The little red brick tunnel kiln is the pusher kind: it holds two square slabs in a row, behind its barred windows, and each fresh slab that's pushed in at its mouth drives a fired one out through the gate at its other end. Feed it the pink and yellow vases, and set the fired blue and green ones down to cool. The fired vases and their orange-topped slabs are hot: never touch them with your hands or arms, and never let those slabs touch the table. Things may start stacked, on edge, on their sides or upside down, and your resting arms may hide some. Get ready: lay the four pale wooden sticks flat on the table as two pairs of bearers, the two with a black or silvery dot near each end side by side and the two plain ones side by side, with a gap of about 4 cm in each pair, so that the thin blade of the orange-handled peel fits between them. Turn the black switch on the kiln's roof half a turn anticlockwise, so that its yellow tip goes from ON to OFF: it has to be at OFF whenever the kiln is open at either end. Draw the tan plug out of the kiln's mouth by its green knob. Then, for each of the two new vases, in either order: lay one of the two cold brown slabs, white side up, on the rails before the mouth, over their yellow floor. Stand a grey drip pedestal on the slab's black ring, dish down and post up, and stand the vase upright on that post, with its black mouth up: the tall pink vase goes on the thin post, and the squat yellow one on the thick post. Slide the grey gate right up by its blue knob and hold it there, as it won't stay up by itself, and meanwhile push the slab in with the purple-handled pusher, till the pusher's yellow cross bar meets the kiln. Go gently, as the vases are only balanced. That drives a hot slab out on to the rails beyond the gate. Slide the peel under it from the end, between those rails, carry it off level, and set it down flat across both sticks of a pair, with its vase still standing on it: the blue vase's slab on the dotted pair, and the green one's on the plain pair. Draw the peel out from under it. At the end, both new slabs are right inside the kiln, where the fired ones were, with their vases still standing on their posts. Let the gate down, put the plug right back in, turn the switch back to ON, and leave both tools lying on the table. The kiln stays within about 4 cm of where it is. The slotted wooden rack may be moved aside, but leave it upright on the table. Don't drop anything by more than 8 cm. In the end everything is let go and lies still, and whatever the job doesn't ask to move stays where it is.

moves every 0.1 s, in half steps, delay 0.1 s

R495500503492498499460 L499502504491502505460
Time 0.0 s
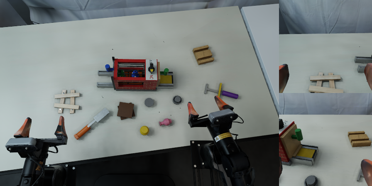C570 R563674305478530593598508521099 L426668287499522598600497502100

R493500505484498498460 L499504508481502509460
R488496510474496496460 L500506514469504516460
R482488514470496496470 L499504518465506519479
R475488517466494497483 L501506522464510523492
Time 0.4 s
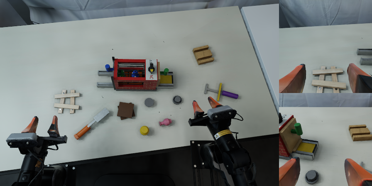C570 R562675305478540589598508520048 L426669288498533594600502501050

R473490518464494497494 L501508524464512525500
R467492522464492495500 L501510524464516527500
R464492523464494495500 L500512526464516527500
R462492529462496495500 L500512526464520527500
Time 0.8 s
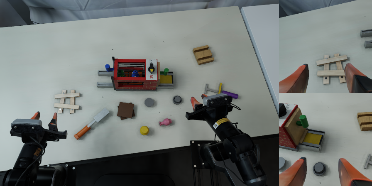C570 R558673308475558578597512523037 L426671292497552585598516493045

R461492533462498495500 L500514528464520523500
R457494536463498493500 L500514528466522524500
R452494540462498495500 L500516528467522522500
R444496543462500495500 L500518528467522522500
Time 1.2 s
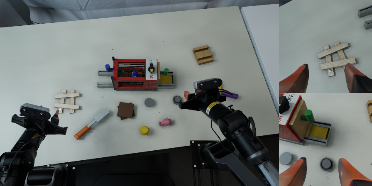C570 R551672313476574563597512522037 L426674296498568573593528477045

R439498546463502493500 L500518528467524522500
R433500549465506493500 L500520528469526520500
R432502551465510491500 L498520528469528522500
R454504538477508493500 L499514520478520515500
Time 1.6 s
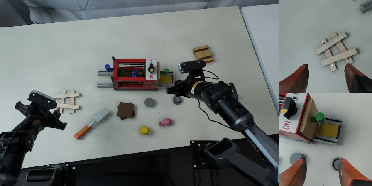C570 R541672321480587546597513518037 L426677300498580560585532459045

R454504538479508491500 L499514520480518513500
R447506543477510489500 L499518520478522513500
R452506540481510491500 L499514520480520511500
R450508541481512489500 L499516520480524513500
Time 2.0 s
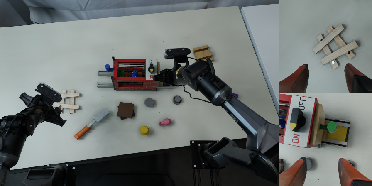C570 R532673328486593535599511512037 L426681304498587549577532445045

R445512545481512489500 L501518522478524513500
R454510538483510490500 L499516520480522511500
R454514538485512490500 L501518522478526511500
R450516541485514490500 L501524524476530511500
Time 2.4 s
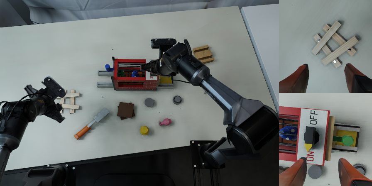C570 R523675335492596526600507505037 L425683307498592539568530433045

R464512529489512490500 L500528528472536512500
R482506514495506493500 L500530530472538512500
L500530530472538510500
L500532528473540508500
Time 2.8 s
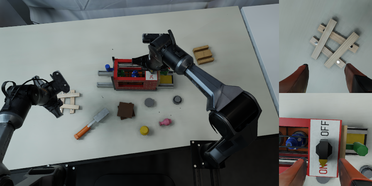C570 R518677340496598521600504499037 L425688312498597526552523418045

L500534528473540508500
L500534528473542506500
L500534528473540504500
L500534526475540503500
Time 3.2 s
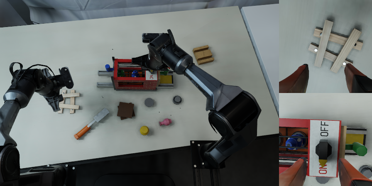C570 R518677340497598521600503499037 L425693317499599513531512406045

L499526518482530501500
L501524510488520500500
L501522506490512501500
L501522504492508501500
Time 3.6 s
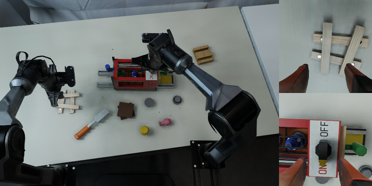C570 R518677340498598521600503499037 L425698321499600504515504401045

L501520504494508499500
L501518504494508499500
L501518506496508499500
L501518508496508499500
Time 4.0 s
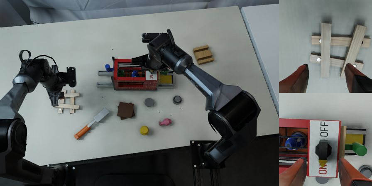C570 R518677340498598521600503499037 L425701321499600501512501401045

L501514506
L501508506
L501504504
L501502504
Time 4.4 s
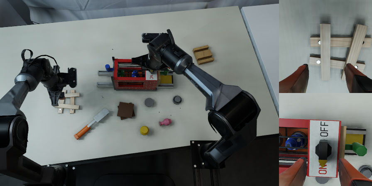C570 R518677340498598521600503499037 L425702322500600499509499400045

L501502504
L501502504
hold
hold
hold
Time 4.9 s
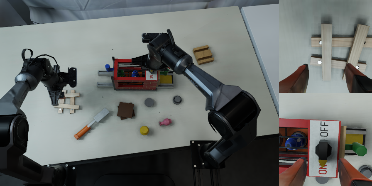C570 R518677340498598521600503499037 L425703322500600499508499400045

hold
R497514508 L502520500
R496526514502500502500 L502536500
R494526515 L502538498
R496526514 L503540492
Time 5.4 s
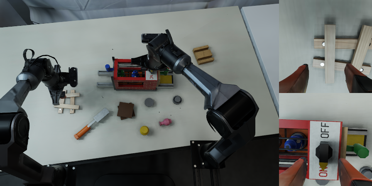C570 R517679341498598521600503499037 L425705323500600500509500400045

R501526508 L501536490
R503526506 L501534490
R503522505 L501528490
R505516505 L501524490
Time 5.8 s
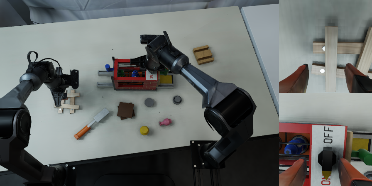C570 R516682342497598522600503500037 L425710324500600500509500400045

R506510503 L501524490
R506508503 L502524488
R506506503 L502524488
R506506503 L502520488
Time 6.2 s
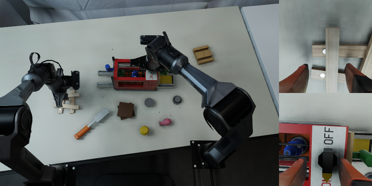C570 R516683342497598522600503500037 L425713324500600501509501400045

R506506503 L502514488
R504504501 L502508488
L502506488
L504506488
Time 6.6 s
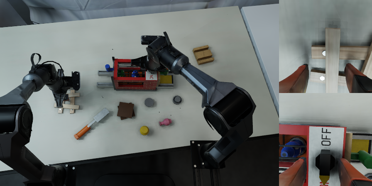C570 R517684342497598522600504499037 L425714324500600501509501400045

L504506488
L503506490
L503504494
hold
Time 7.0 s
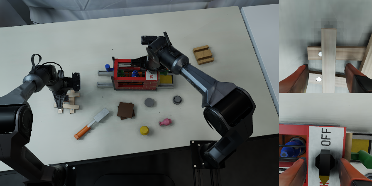C570 R517684342497598522600504499037 L425715322500600499509499400045

hold
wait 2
R500500500502500500475 L500500498500500500464
R500500500502500500475 L498500498500500500464
R500498500500500500487 L500500500500500500479
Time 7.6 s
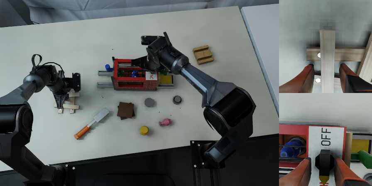C570 R517684342497598522600503499019 L425715322500600499509499400024

R498496502 L500498502500500500493
R498496502 L500498500500500500493
R498496502 L500498500500500500493
R498496500
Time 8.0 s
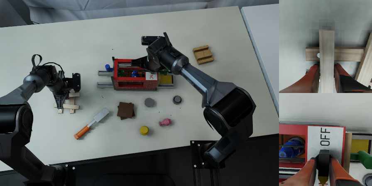C570 R517684342497598522600503499013 L425715322500600499509499400016

R498496502503474494500
R498496502504446486500
R498496500505410478500 L490476501500496500490
R498496500506388473500 L482452501500490500490
R498496502506376469500 L461446505500480500490
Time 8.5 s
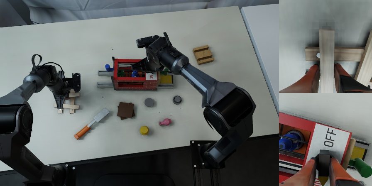C570 R517684342497598522595496530013 L425715322500600499509499400016

R498496500506372469500 L442448510502470500490
R498496500506370469500 L426462510502462500490
R498496500506368469500 L420470509500458502490
R498496500506368469500 L416478508500458502490
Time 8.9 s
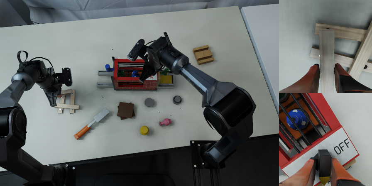C570 R517684342497598521552483584014 L417708323501600498524498403016

R498496500508370469500 L416484508500456502490
R498496500508370469500 L414494506500458502490
R498496500506370469500 L414500506500458502490
R498496500506380471507 L421506505500460502490
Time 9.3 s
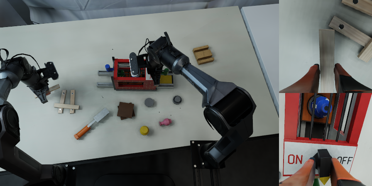C570 R517684342497598521480479596015 L405707325501600499546499411016

R498498500506398475500 L429510504498464502490
R498498500505420480500 L443510504498472502490
R498498500504442486500 L455514504500480502490
R498498500503458490500 L465514503500484502490
